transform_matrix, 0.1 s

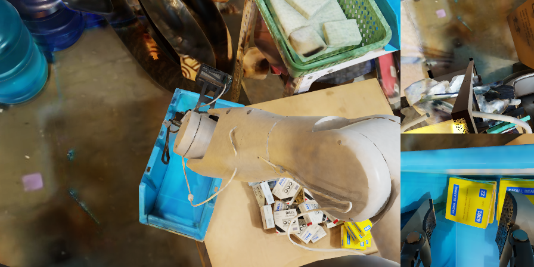R 563 -67 64, 52 -4 -85, -52 -81 -28, 59. L 461 341 474, 54 -14 -83, -29 -96 -3, 121. Camera 186 27 1016, 34 -9 -94, -26 -96 0
right matrix: 0.676 -0.524 0.519 0.563 -0.590 -0.806 -0.045 -0.067 0.441 -0.276 -0.854 0.064; gripper: 0.059
left matrix: 0.790 -0.291 0.540 0.461 -0.258 -0.956 -0.139 0.341 0.556 -0.029 -0.830 0.474; gripper: 0.121

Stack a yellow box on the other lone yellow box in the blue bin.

right matrix: 0.676 -0.523 0.519 0.563 -0.590 -0.806 -0.044 -0.066 0.441 -0.276 -0.854 0.063; gripper: 0.065
